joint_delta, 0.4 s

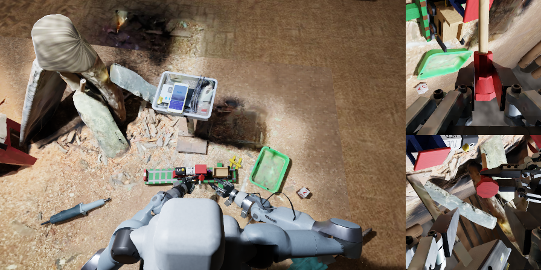R joints -44 13 -53 120 -107 -23 7, 296 -75 318, 54 79 -31, -59 61 53, 51. L joints 88 -58 -4 -128 -144 -22 -28, 322 4 281, 58 -57 -58, 80 27 54, 18. Camera 25 -30 1568, 40 1 -92, 3 -100 0

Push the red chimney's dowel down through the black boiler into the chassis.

R495509505505472501478499 L496473505502515497498482
